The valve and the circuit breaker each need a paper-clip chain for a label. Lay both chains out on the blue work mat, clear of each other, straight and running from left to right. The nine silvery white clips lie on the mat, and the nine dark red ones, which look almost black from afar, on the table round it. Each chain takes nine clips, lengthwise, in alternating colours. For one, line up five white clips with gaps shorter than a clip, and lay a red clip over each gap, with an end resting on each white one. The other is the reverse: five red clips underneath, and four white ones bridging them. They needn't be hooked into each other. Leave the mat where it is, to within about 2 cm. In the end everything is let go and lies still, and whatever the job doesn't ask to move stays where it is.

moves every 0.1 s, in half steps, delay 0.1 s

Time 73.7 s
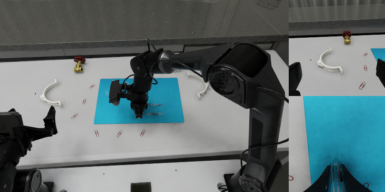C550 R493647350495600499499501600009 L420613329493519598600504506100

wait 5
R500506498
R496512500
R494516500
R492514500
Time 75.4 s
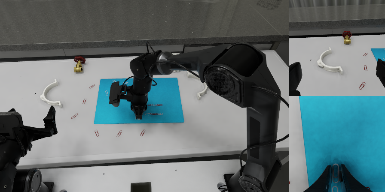C550 R493649350496600498499502600009 L420613329493519598600504506100

hold
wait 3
R500500500498500500514
R500500500498500500508
R502500500
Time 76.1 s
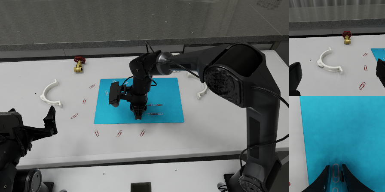C550 R492649350495600499499501600011 L420613329493519598600504506100

hold
hold
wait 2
R500484500
R500468500
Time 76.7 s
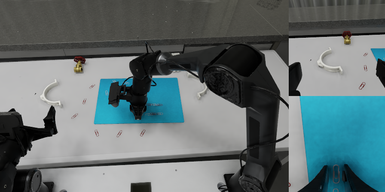C550 R492649350495600498500502600016 L420613329493519598600504506100

R483462479502484500510
R469462456502468498510
R459470443504456498506
R458480439504450496500
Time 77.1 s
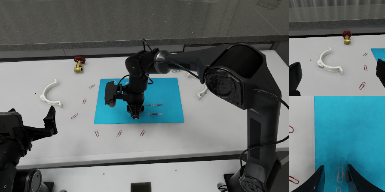C550 R488645347495600498491502600026 L420613329493519598600504506100

R463488446504450496500
R467492452504450496500
R474500460504450496500
R480506467504452494500
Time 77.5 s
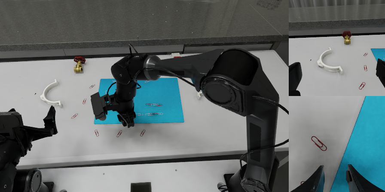C550 R482643338495600498468501595026 L420613329493519598600504506100

R491508477502464494500
R493508482502466494500
R495508484502466494500
R497508486502466494500
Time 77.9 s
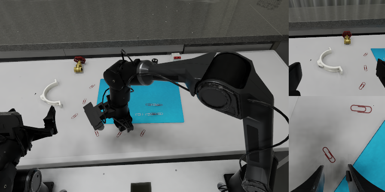C550 R478644333496600498447500585026 L420613329493519598600504506100

R499510486502464494500
R499512488502460494500
R501510490502466494500
R502510492502462494500
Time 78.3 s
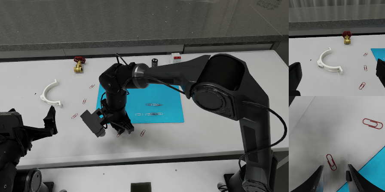C550 R476646331497600498432500573026 L420613329493519598600504506100

R504510494502456494500
R506508496502450494500
R508506496502448492500
R510504499502464494500
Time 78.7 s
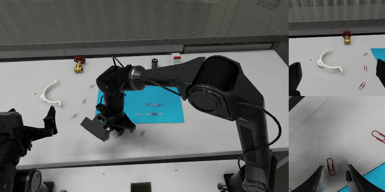C550 R476647331498600498417499556026 L420613329493519598600504506100

R510502499502480494500
R510500499500492494500
R510500499500494494500
R510500497500496494500
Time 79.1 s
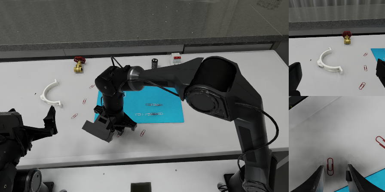C550 R475647331498600498412499547026 L420613329493519598600504506100

R510500497500496496500
R508500498
R508500498
R506500498
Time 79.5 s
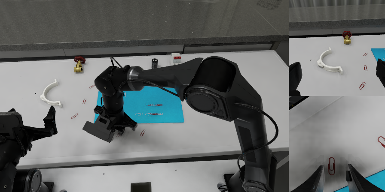C550 R476647331499600498411500546026 L420613329493519598600504506100

R506500498
R504500498
hold
hold
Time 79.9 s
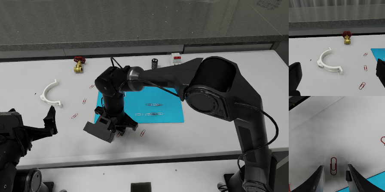C550 R477648331500600498411501546026 L420613329493519598600504506100

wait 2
R504508500502498500500
R508518500
R504526500
R498528504
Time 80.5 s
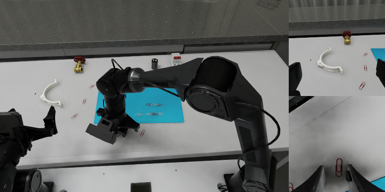C550 R479649330502600498411503545026 L420613329493519598600504506100

R494522506
R494524504
R496524504500500500492
R498522502500500500492
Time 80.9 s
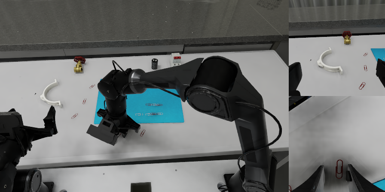C550 R478650330501600499410501544025 L420613329493519598600504506100

R500522500500500498486
R502522500498500498488
R502522500498500498491
R504522498498500498493
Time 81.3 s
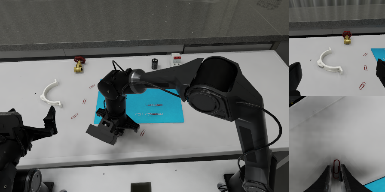C550 R477650331499600500410500544008 L420613329493519598600504506100

R502522498498500498495
R502520498498500498495
R504488498
R504458498
R516452525498514498492
R525448552500526500492
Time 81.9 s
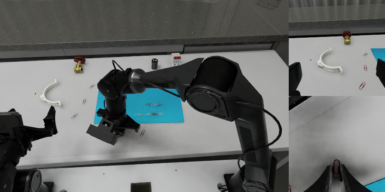C550 R479649330501600498410502544008 L420613329493519598600504506100

R526450562502530502492
R530456572502538504492
R533462576502542504492
R522468559502534504492
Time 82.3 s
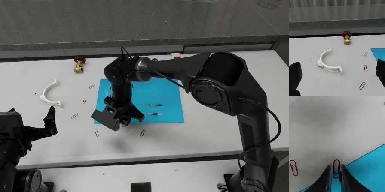C550 R483645339502600497418503557008 L420613329493519598600504506100

R523472557502536504492
R524474560502542504492
R526480562502548504492
R524484562502550504492
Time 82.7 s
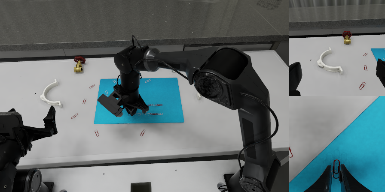C550 R488643348501600497431503572008 L420613329493519598600504506100

R515488543502536502492
R510492535502536502492
R508494533502536502492
R508492533502534502492
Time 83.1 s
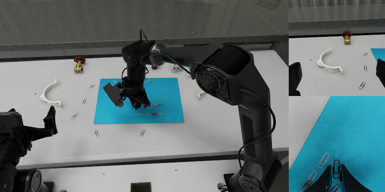C550 R492643354501600497448503585008 L420613329493519598600504506100

R506492532502534504492
R504494528502534504492
R502494528504536504492
R499492524504526504492
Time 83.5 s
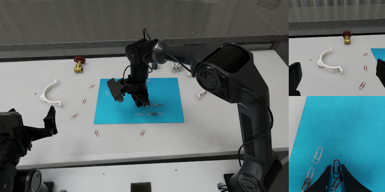C550 R494644357502600496463504593008 L420613329493519598600504506100

R497496522504532504492
R497498522504540504492
R495498520506550504492
R497498518506552504492
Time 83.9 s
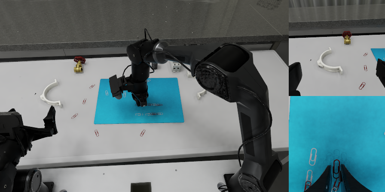C550 R494645358502600496477504597008 L420613329493519598600504506100

R497496514504536504492
R495492512504520504492
R495488512506510504492
R495488512506506504492
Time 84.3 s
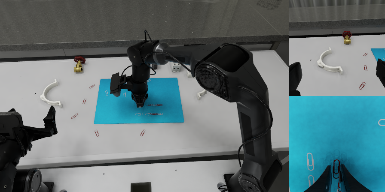C550 R494646359502600496497504600008 L420613329493519598600504506100

R495490512504506504492
R493488514506504504492
R495488512504504504492
R495488510504502504492
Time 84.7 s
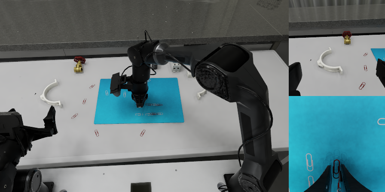C550 R494646359502600496499504600008 L420613329493519598600504506100

R496488508
R496490506
R496492504
R498496502
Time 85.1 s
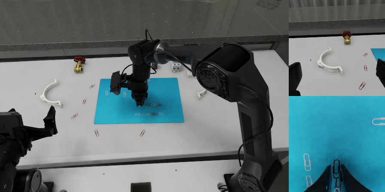C550 R494646360501600497499503600008 L420613329493519598600504506100

hold
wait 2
R500510502
R502520502
R502522500
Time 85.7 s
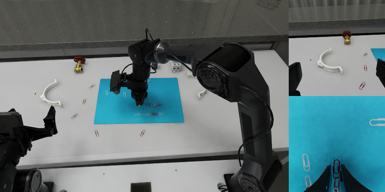C550 R494645361500600498499502600008 L420613329493519598600504506100

R504526496
R506524492
R506522492
R506520492
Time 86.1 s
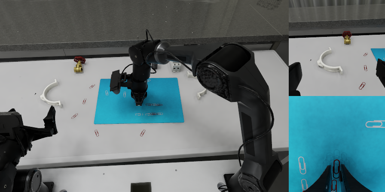C550 R493646362499600500500500600008 L420613329493519598600504506100

R506520492
R506520492
R506520492
R506516494496500496514
R504510496498500498508
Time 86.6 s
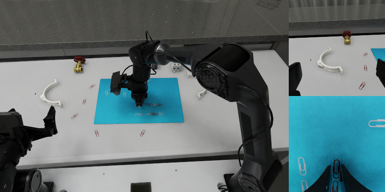C550 R494647361500600499500501600009 L420613329493519598600504506100

R502504496500500498505
R500502498
hold
hold
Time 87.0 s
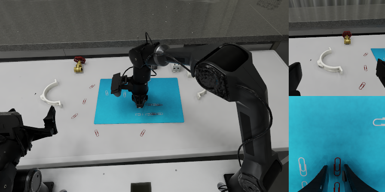C550 R494648361500600498500502600016 L420613329493519598600504506100

hold
R500484500
R500468500
R487460511502516502510
R475456522502532502510
R466460528504544502505
R464474528504548502500
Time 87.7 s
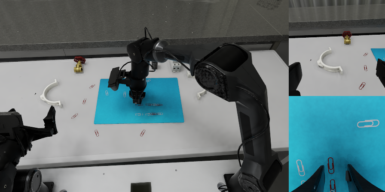C550 R492644364499600500511500599025 L420613329493519598600504506100

R466486524502550500500
R468490524502550502500
R470490524504550502500
R472490524506550504500
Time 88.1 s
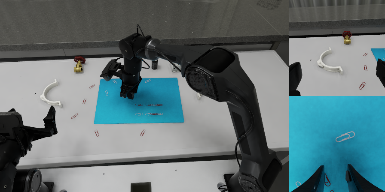C550 R486643368499600502538498593025 L420613329493519598600504506100

R475490522506550504500
R475490520506550506500
R479492519506550506500
R481492519506550504500
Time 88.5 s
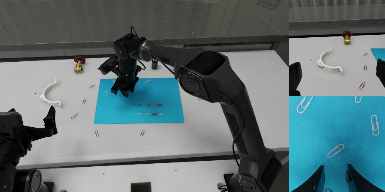C550 R482644372499600504563497578025 L420613329493519598600504506100

R483492517506550504500
R483492515508550504500
R489488511506534504500
R491486511508534504500
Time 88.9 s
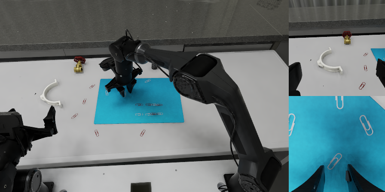C550 R480646373500600506580497560025 L420613329493519598600504506100

R491486511508538506500
R491486511509546509500
R491488511509548509500
R491488511511548509500
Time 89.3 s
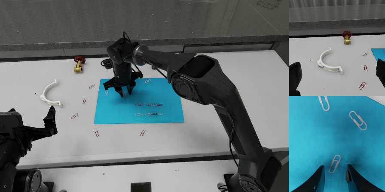C550 R479647374500600507591497540025 L420613329493519598600504506100

R493490512509548509500
R495490510509548509500
R497488510511548511500
R497488510510532507500
